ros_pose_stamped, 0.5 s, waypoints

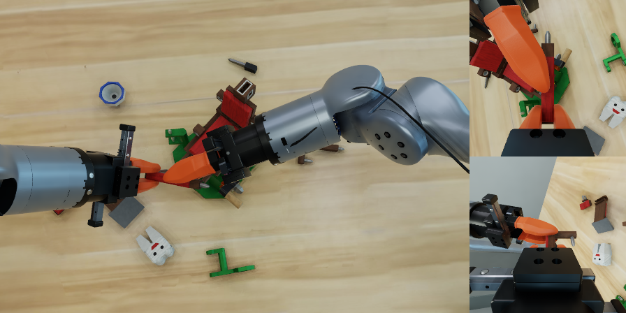R 282 67 233, -18 92 -35, 29 -29 -91, 26. L 288 101 219, 20 -52 -83, -90 23 -36, 12. Camera 138 1 756, 30 -2 -95, -8 -100 0
right_pose: {position: {x: 0.2820, y: 0.0673, z: 0.2329}, orientation: {x: -0.803, y: -0.171, z: -0.010, w: 0.570}}
right_gripper: {position: 0.0259}
left_pose: {position: {x: 0.2881, y: 0.1011, z: 0.2193}, orientation: {x: 0.552, y: -0.781, z: 0.282, w: 0.072}}
left_gripper: {position: 0.0115}

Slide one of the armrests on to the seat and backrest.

right_pose: {position: {x: 0.2900, y: 0.0378, z: 0.2385}, orientation: {x: -0.808, y: -0.180, z: -0.023, w: 0.561}}
right_gripper: {position: 0.0261}
left_pose: {position: {x: 0.2879, y: 0.1012, z: 0.2197}, orientation: {x: 0.552, y: -0.781, z: 0.282, w: 0.072}}
left_gripper: {position: 0.0000}
